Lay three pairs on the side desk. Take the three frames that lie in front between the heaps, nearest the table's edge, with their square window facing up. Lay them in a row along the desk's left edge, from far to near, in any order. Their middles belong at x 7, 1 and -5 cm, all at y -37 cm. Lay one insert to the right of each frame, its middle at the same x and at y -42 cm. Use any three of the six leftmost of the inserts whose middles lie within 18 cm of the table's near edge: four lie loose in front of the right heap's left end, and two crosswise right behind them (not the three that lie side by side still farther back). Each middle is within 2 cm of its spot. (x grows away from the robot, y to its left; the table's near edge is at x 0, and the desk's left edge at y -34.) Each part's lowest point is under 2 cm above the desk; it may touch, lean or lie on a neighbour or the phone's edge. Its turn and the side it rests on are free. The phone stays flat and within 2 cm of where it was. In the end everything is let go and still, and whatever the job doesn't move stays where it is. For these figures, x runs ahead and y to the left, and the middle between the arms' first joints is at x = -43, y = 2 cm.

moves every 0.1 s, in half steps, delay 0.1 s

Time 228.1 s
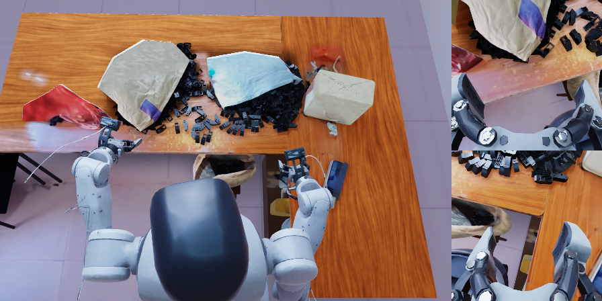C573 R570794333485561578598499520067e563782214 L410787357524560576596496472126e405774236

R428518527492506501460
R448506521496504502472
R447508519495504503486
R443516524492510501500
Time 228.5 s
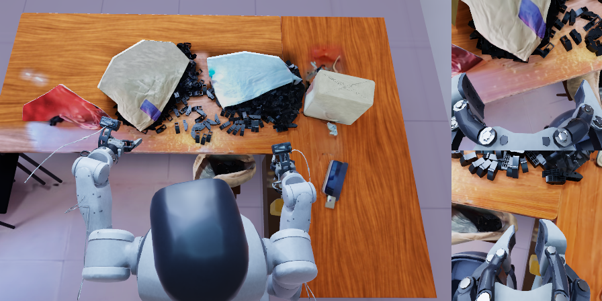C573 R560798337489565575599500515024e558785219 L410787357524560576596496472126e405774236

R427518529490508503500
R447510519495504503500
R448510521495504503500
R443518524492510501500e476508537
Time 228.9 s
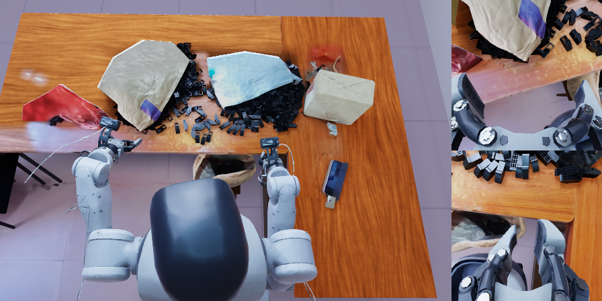C573 R549801342493569572600501508024e552787226 L410787357524560576596496472126e405774236

R427518529490510503500e467508545
R448510518493504502500
R450510519493504502500
R446518524490510500500
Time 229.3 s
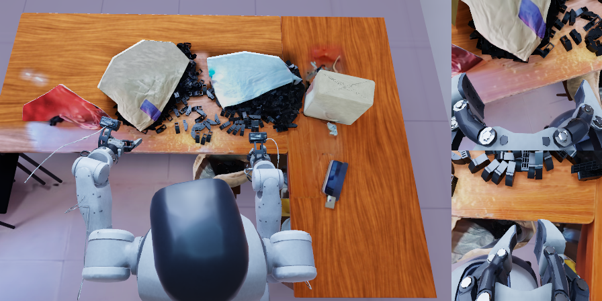C573 R539805346498574568600502501024e546788233 L410787357524560576596496472126e405774236

R427518529489510504500
R450510519493506502500
R452510519493504502500
R444518523490508503500
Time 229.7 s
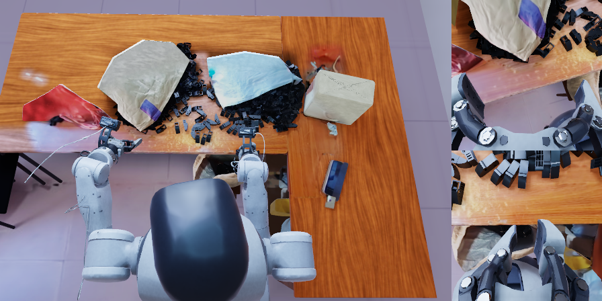C573 R528808350501578563600503495024e539787240 L410787357524560576596496472126e405774236

R429518529489510504500e450488545
R452510519493506502500
R478502508e505500516 Le500500500
R472510513496504502500
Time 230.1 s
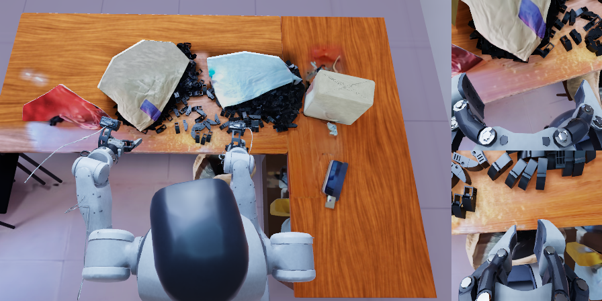C573 R519810354502581558599505490024e533786246 L410787357524560576596496472126e405774236

R475508513e503498525 Le500500500
R456508517494504501500
R475506513496504499500e503498528 Le500500500
R455510516495504503500
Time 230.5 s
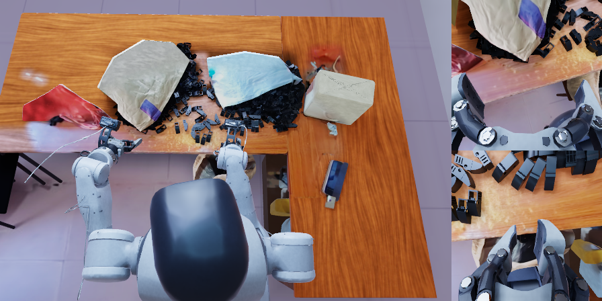C573 R512813357503583555599505486024e533785251 L410787357524560576596496472126e405774236

R473508515497506500500
R481502508e505498519 Le500500500
R472508513497504500500
R449516523492506501500
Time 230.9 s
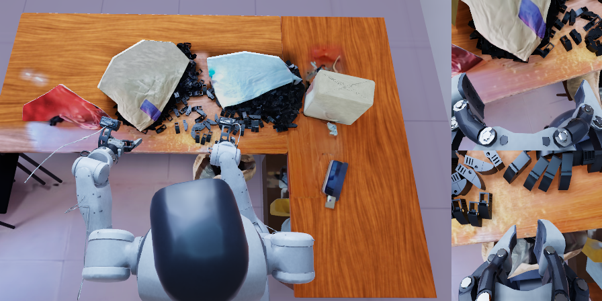C573 R507815359505585553598505482024e531784256 L410787357524560576596496472126e405774236

R438516525493506502500
R456508521496504502500
R465510516e495488532
R469508517497504500500e499490530
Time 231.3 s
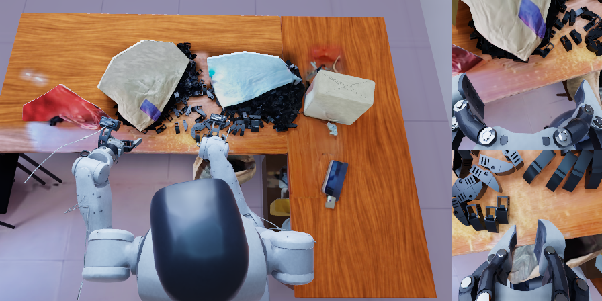C573 R497818363505587549597507478024e526780262 L410787357524560576596496472126e405774236

R475506513
R476502512
R481504508
R485504506
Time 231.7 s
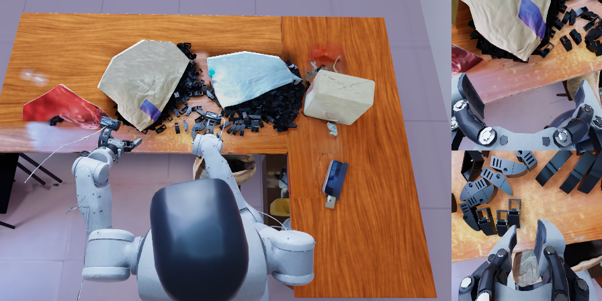C573 R493819365506587548597506477024e525778266 L410787357524560576596496472126e405774236

R488502506499502502500
R489500507e505496516
R489500507e506496515
R492500507
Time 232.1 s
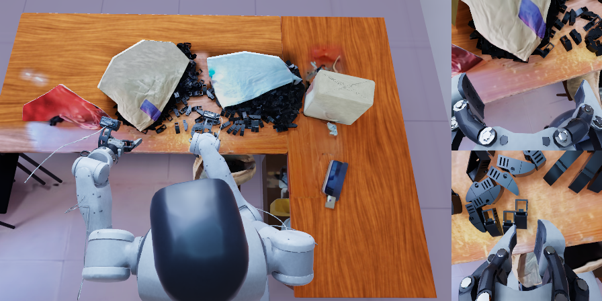C573 R490820366506588547597506476024e525777268 L410787357524560576596496472126e405774236

R491502505
R493500505
R496498502
hold
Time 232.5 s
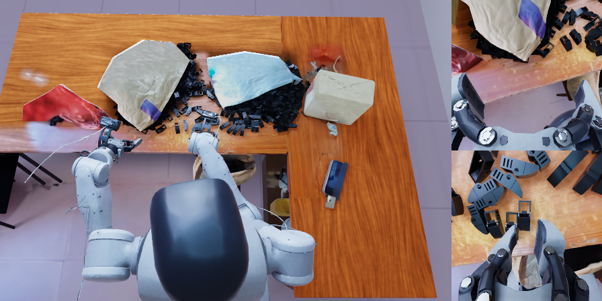C573 R489821366506588547597506476024e524776271 L410787357524560576596496472126e405774236

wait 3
R503504528496500502500
R505510555492500501500
R510514546
R507516521
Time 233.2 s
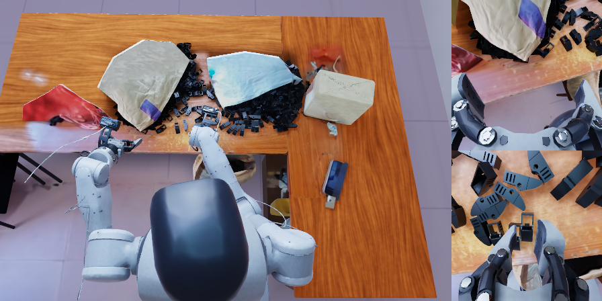C573 R490822374506589545597506476024e524773275 L410787357524560576596496472126e405774236

R502522504
R502522504e515502510
R503520502e518504509
R513518503
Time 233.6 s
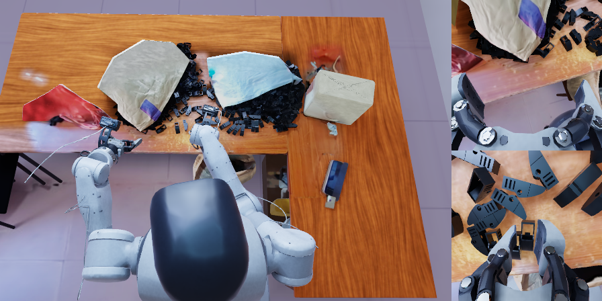C573 R490826374505590544597506476024e525772278 L410787357524560576596496472126e405774236

R508514499
R508514496
R505510497499500502476
R504504498499500502476
